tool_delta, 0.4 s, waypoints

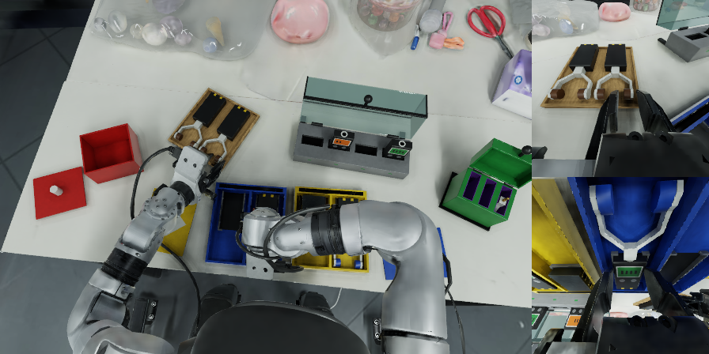R 0 668 152, 3 95 30, -100 1 9, 40. L -105 671 283, 46 44 77, 86 1 -51, 24. Camera 692, 0 94 35, 100 0 0

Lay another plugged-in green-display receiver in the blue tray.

R500500500500500500489 L501502504499500500499
